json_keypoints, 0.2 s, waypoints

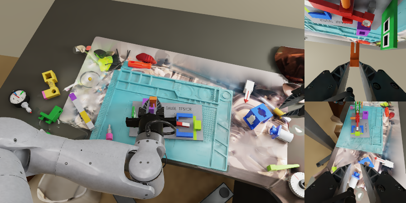R 443 -286 170, -6 50 -86, 99 10 -1, 23. L 435 93 150, 95 7 -30, -11 99 -11, 22. Camera 83 40 790, 47 7 -88, 16 -99 0
{"right": {"points": [450.6, -346.4, 273.4, 421.9, -288.6, 169.9, 464.5, -284.2, 169.4]}, "left": {"points": [320.7, 84.2, 185.5, 432.5, 113.8, 147.3, 437.1, 72.5, 151.7]}}

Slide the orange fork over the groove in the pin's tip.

{"right": {"points": [450.6, -346.7, 273.1, 421.4, -289.0, 169.6, 464.9, -284.5, 169.1]}, "left": {"points": [317.7, 73.0, 168.4, 431.4, 91.9, 133.6, 433.5, 72.1, 135.3]}}
